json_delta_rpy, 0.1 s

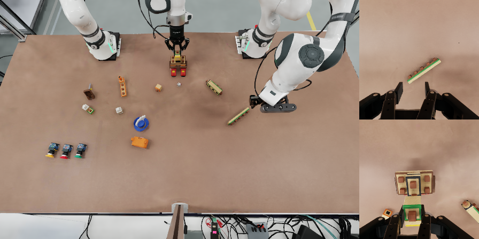R 137 -4 154, 25 0 -97, 1 100 0, 32. L 501 388 203, 0 -1 -100, 2 -100 1, 46. Camera 826 28 928, -33 -2 -94, 0 100 -2

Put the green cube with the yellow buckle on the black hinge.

{"right": {"position": {"x": 0.4, "y": 0.5, "z": -2.1}, "rotation": {"roll": 0.0, "pitch": -0.1, "yaw": -0.1}, "grip": 0.00}, "left": {"grip": 0.51}}
